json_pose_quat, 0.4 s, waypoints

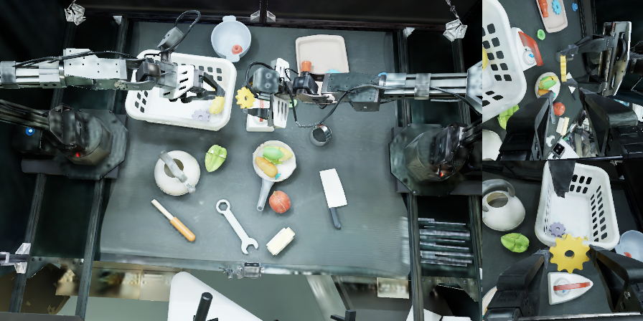R 84 35 194, 13 80 -58, 98 -2 19, 51. L 70 104 236, 15 -80 -58, -17 -60 78, 33. Camera -287 27 1003, 26 2 -97, 5 -100 0
{"right": {"position": [0.084, 0.035, 0.194], "rotation": [0.253, -0.604, -0.653, -0.381], "gripper": 0.051}, "left": {"position": [0.070, 0.104, 0.236], "rotation": [0.447, 0.887, -0.042, 0.105], "gripper": 0.033}}

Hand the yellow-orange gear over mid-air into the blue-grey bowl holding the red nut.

{"right": {"position": [0.085, 0.036, 0.195], "rotation": [0.254, -0.604, -0.652, -0.382], "gripper": 0.036}, "left": {"position": [0.086, 0.052, 0.200], "rotation": [0.449, 0.887, -0.035, 0.104], "gripper": 0.032}}
